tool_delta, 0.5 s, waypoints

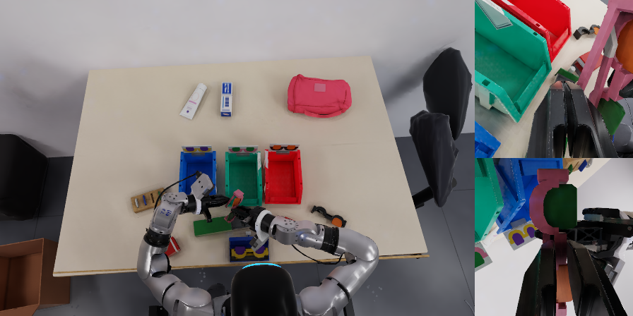R -5 873 228, -77 45 44, -63 -52 -57, 9. L -33 892 264, 87 43 22, 40 -39 -83, 1. Camera 1035, 0 91 41, 100 0 0

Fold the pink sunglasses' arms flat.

R500500500500500500491 L502518503501504502501
